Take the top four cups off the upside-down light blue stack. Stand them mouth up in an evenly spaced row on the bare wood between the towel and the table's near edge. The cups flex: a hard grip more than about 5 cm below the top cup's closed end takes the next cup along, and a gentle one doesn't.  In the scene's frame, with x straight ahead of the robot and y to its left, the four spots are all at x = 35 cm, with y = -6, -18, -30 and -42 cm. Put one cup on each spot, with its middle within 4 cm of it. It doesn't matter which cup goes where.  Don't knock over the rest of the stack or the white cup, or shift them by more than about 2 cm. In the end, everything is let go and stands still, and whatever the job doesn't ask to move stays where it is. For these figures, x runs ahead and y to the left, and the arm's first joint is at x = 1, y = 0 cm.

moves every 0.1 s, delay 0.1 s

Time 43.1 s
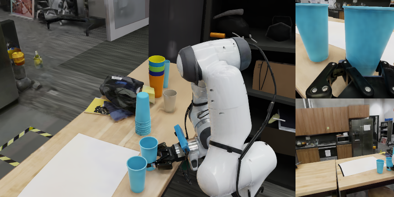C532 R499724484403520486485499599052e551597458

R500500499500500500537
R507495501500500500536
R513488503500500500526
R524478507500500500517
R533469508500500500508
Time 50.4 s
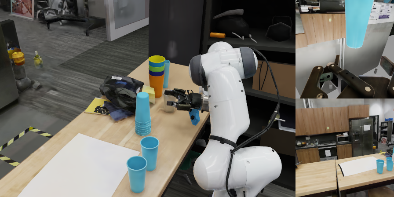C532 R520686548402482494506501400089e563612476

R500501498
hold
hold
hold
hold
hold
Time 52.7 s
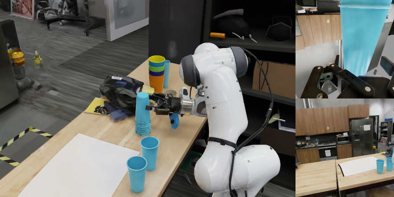C532 R495690544402482492508500400089e555611474

R486503505
R488503505
R492503505
R495502505500503500500
R496502506500503500500
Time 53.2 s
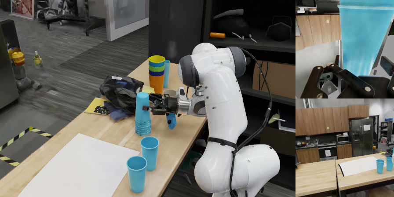C532 R492690544402482492508500400089e554611474

R497502506500503500500
R497502506500503500500
R497502504
R497502503
R498502501
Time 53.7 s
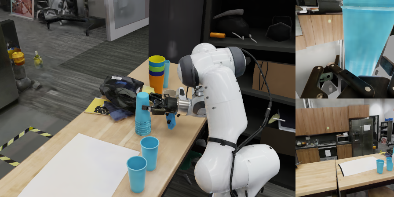C532 R492690545402482494506500400089e554611474

hold
hold
hold
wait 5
R500500500500500500460
R500499500500500500460
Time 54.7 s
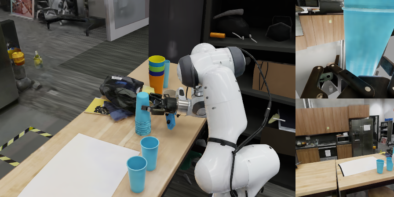C532 R492690546402482495505500400086e553611474

R500499500500500500460
R500499500500500500465
R500498500500500500474
R500498500500500500484
R501486499500500500488
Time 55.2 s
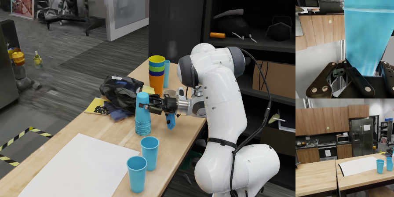C532 R491691546402483495505500400052e553610473

R501474498500500500488
R501460498499500500488
R501451498
R501447497
R501447497
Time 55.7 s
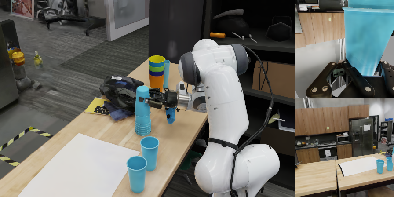C532 R492678546402481494505502400052e555605468

R501449496497500498490
R501451496497499498490
R500452495497499498490
R500453495497499498490
R500468495497499498490
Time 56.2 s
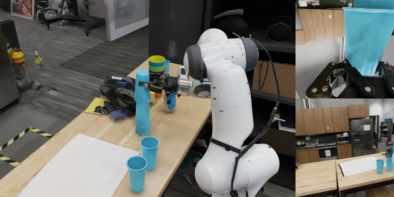C532 R492659546402481495505502400052e557597459

R501483495498499497490
R501496496497499497490
R501503496497499497490
R501504496497498498490
R500503497498498498490
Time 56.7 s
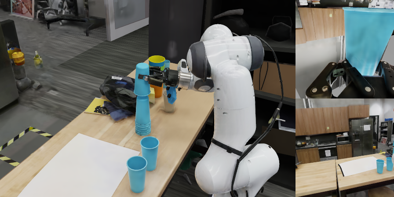C532 R492654546402481496504502400052e558594455

R500502498498498498490
hold
hold
hold
R500498501
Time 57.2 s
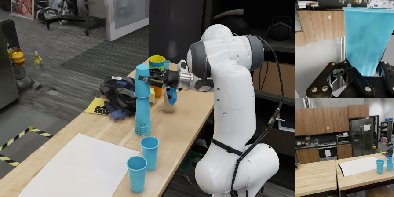C532 R492655545402482494506499400052e559594455

hold
hold
hold
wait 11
R501498500495500500490
R501495499490500500490
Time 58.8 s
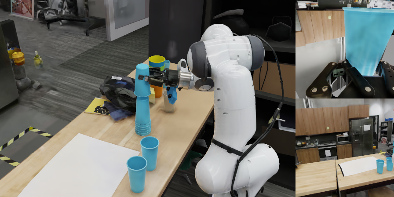C532 R492654545402483494506499400052e559593454

R504492495483501500490
R506489490478501500490
R509489484475502501490
R511490479473503501490
R512493476472504501490
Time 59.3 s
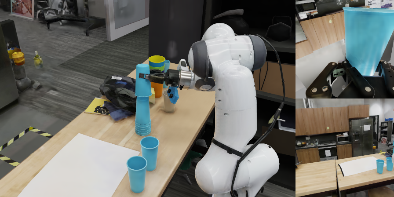C532 R493654544401484497507473404052e560592452

R512495475471504502490
R512497474471504502490
R512498475471504502490
R512500476471504502490
R512500476471504502490
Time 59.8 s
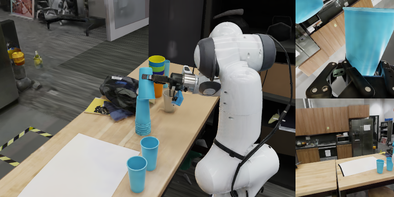C532 R496655538401485504506440420052e563588444

R511501476471504502490
R511502476471504502490
R510503476471504502490
R510504477471503502490
R510505477471503502490
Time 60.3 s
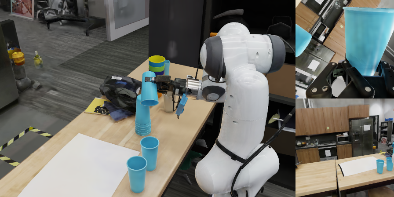C532 R499658532401489511504415447052e565585437

R510506477471503502490
R510508477471503502490
R509509477472502501490
R509510477472502501490
R508510478471502501490
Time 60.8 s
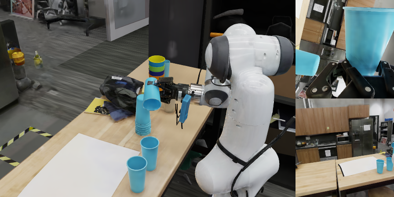C532 R502663528401494516503402480052e568583431

R508511479471502501490
R508511479471502501490
R508512480471502501490
R507513480471502502490
R507513480471501502490
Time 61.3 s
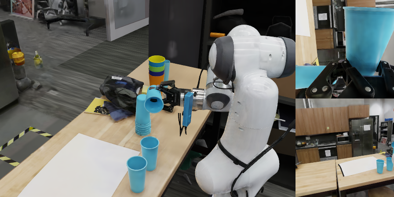C532 R504669524402501519502401516052e569582428

R506514481471501502490
R506515482471501501490
R506515483471502501490
R505515483471502501490
R505515484471502501490
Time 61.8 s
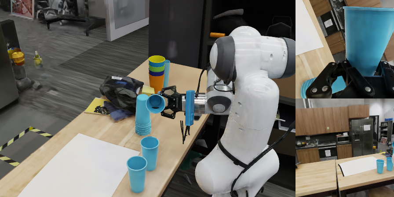C532 R506676521402508518502414550052e569582427

R505515484471501501490
R505516485470501501490
R504518486470502501490
R504520487470502501490
R503522487470501501490
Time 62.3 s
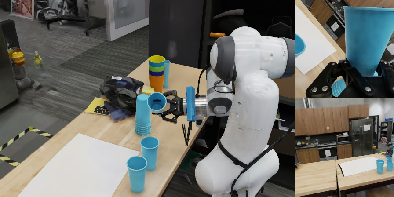C532 R507681518402514515503437577052e569582428

R503523488470501501490
R503524489470501501490
R503524491470501501490
R502523492470501501490
R502522494470501501490
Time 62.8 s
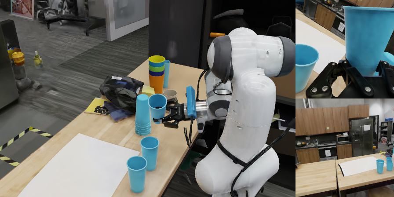C532 R508689514402519511504468595052e568583432

R501523495471500501490
R501524495472500502490
R501532494480500502490
R501539493487499503490
R501545492492499503490
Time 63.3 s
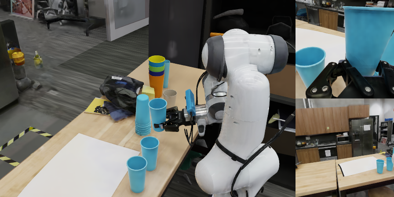C532 R509699513403523507506495600052e565586440

R500548494495499504490
R500535497498500504490
R499532500500501505490
R499528501501501505490
R498525502501501505490
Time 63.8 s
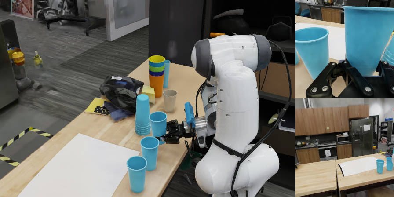C532 R510714511403525504504500600052e561592452

R498518502501501505490
R498515502501502505490
R497513501501502505490
R497511501501502505490
R497510501501502505490
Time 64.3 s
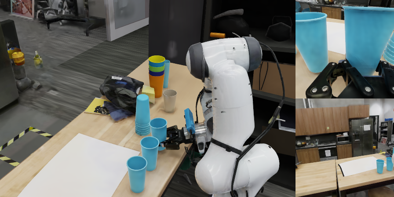C532 R510721511403525503503501600052e558596459

R497508501501502505490
R497508501501502505490
R497507501501502505490
R497507501501502505490
R497504501501502505490
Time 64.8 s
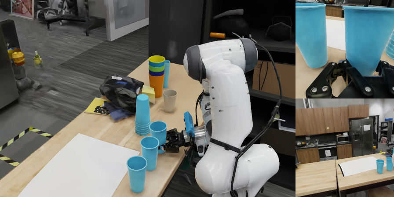C532 R510724511403524502503501600052e557599462

R498504500501503504490
R498504500501503504490
R498504500501503504490
R498504500501502503490
R498504500501502503490
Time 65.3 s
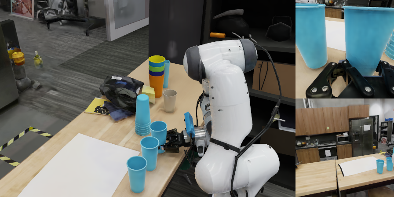C532 R510724511403523503503501600052e557600463

R498504499501502503490
R499504499
R499504498
R499504498
R499502498500500499537
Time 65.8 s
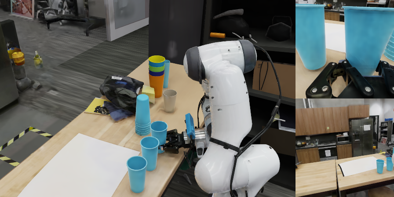C532 R510724512402519505505500600052e557601465

R499500498500500499537
R506495498500500499536
R513488498500500499526
R524478499500500499517
R533469499500499499508
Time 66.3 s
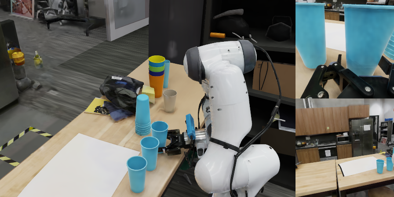C532 R512725512402520506506500600089e559600464

R537459499
R537452500
R531453500505499501500
R524456499511499500500
R517462497518499500500
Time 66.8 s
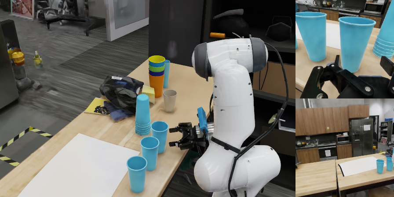C532 R525716515403521507506494600089e564596460

R513466494523498500500
R512469492526498500500
R512470492527498500500
R512469492527498500500
R512468493527499500500
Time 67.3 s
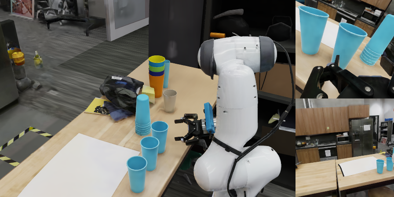C532 R530709517403520513504463593089e567593454

R511467494528499500500
R510467494528498500500
R509467495528498500500
R509467495528498500500
R508468496528499500500
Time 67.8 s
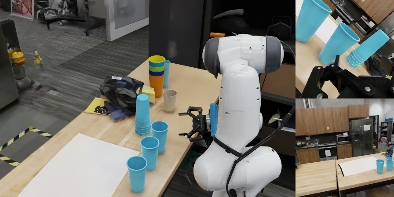C532 R534702520403516518502433574089e570591451

R508468496528499500500
R507468497528499501500
R506468499529499501500
R506468501529499501500
R505468504529500501500
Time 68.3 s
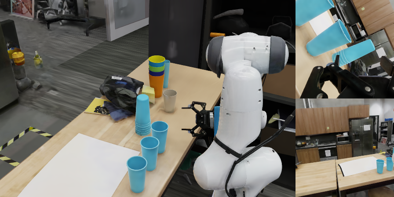C532 R537696521403511521500411546089e571589448

R505468507529500501500
R504468508529500500500
R503469509529500500500
R502469510528500500500
R501470511528499501500
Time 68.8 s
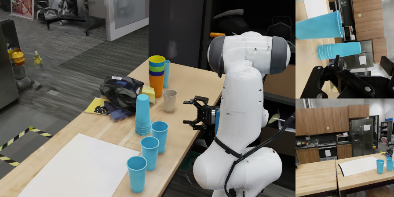C532 R538689525403504523498401512089e572589448

R500472512529499500500
R499474513529499500500
R498478514529499500500
R495481515528499500500
R493484515528499500500
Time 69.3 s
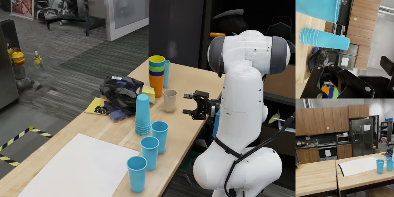C532 R538681531403497523497403476089e572590449

R491487516528498500500
R490489516529498500500
R489492516529498500500
R488494516529498500500
R487497515529498500500
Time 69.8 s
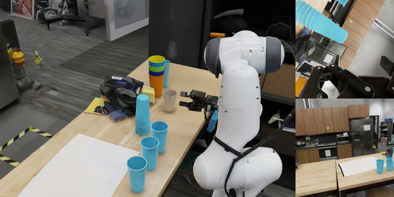C532 R534679537402491520496418443089e570593455

R486498514529498500500
R486500513529498500500
R486501512529498500500
R486503511529498500500
R487504510529498500500
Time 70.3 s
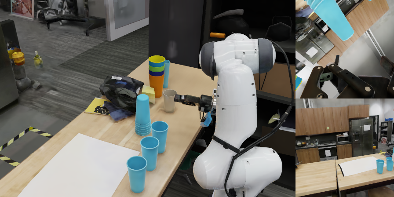C532 R528682541402487515495443418089e568598462

R487505509529498500500
R487505509529498500500
R488505508527498500500
R489503506524498500500
R491501505521498501500
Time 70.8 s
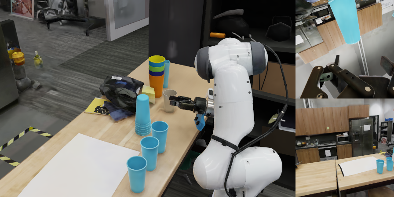C532 R523687544402484509495473404089e567604469

R494497504515498501500
R495496503513498501500
R495496503513499501500
R495497503515499500500
R494497502515499500500
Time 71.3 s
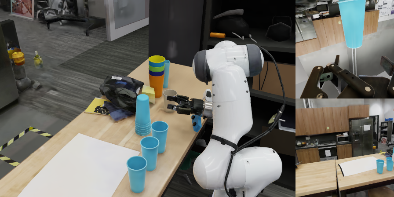C532 R521690545402484506496490401089e566608472

R495496502512498501500
R496494501508498501500
R498492500505498501500
R499491500503498501500
R499490500503499501500
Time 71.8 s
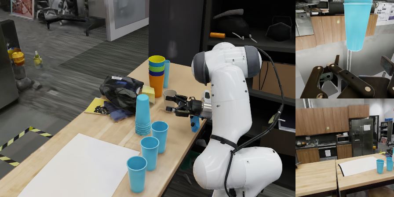C532 R520692545402483504496498400089e565609474

R499490499
R500491499
R500493499
R500495499
R500497499
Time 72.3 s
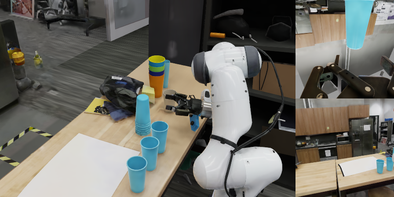C532 R520690546402482503497500400089e565609474

R500497498
R500498498
R500498498
R500499498
R499500497
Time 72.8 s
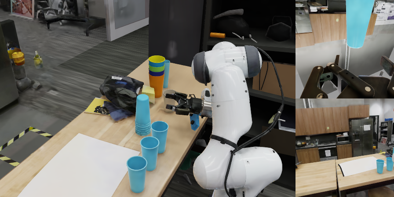C532 R520689546402482503497501400089e565609474

R499501497
R499501497
R499501497
R500501498
hold
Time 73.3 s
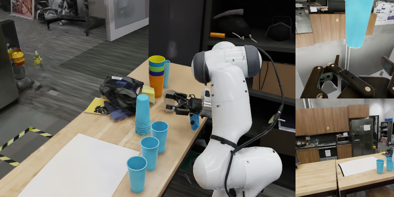C532 R520689545402482503497500400089e565609473

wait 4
R492504501
R486507501
R474511502
R465514503
R458514506
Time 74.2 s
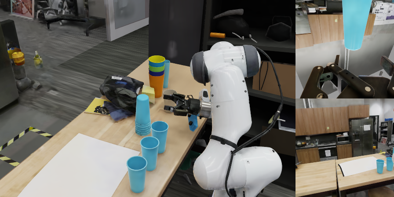C532 R515690544402483501499500400089e563609473

R456513507
R469511508
R473509509
R477507510500503500500
R477507510500503500500
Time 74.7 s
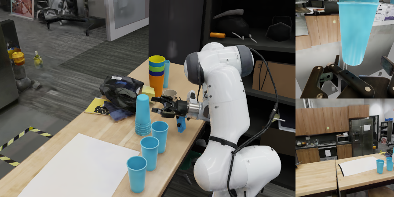C532 R502692544401483500500500400089e559609473

R482506509500503500500
R483505509500503500500
R484504510500503501500
R485504510500504501500
R486504510500503501500
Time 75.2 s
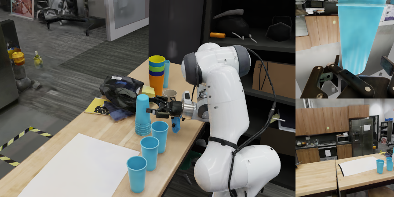C532 R497693544401483500500500400089e556609472

R486504510500503500500
R487504510500503500500e490504502
R487504510500503500500e490504501
R489504510500503500500
R493505509
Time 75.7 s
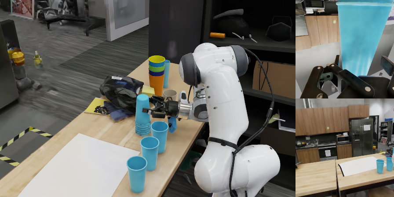C532 R492692544402483500500500400089e555609472

R496505510500503500500
R499505510500503500500
R499505510500503500500
R499505510500503500500
R498505508
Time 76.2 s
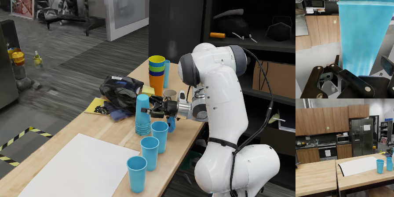C532 R492692545402483502498501400089e554609472

R498505505
R498505503
R499504502
R500502502
R500500502
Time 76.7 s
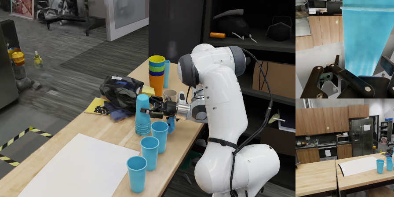C532 R491694546402483503497500400089e553610472

hold
hold
hold
hold
hold
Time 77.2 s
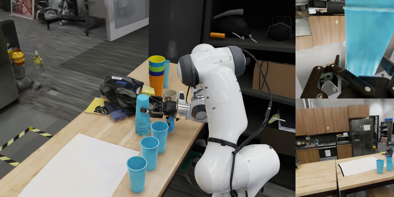C532 R491694546402483503497500400089e553610473

hold
R501500499499500500460
R501499499500500500460
R501499499500500500460
R501498499500500500465
R500498499500500500474
